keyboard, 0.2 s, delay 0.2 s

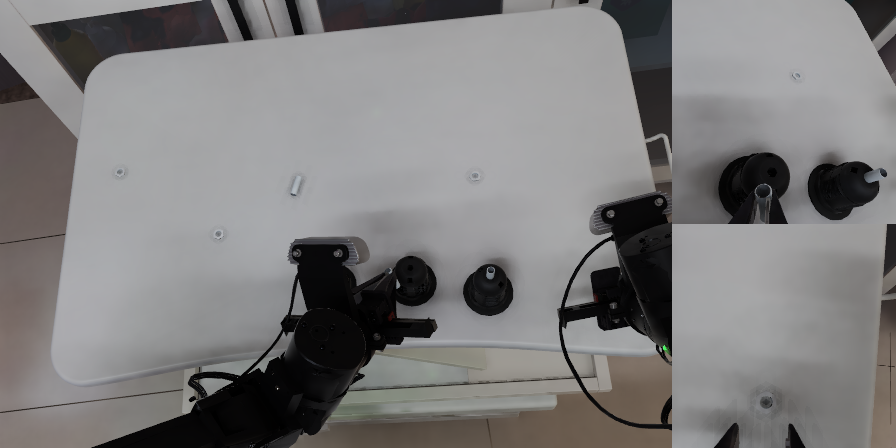R 195 808 283, -9 82 57, 99 0 16, 24. L -50 758 273, 40 49 77, 89 -41 -20, 7. Camera 849, -12 90 41, 99 13 0

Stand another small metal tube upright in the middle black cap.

L> d4 r4 w4 i2 l1 x7
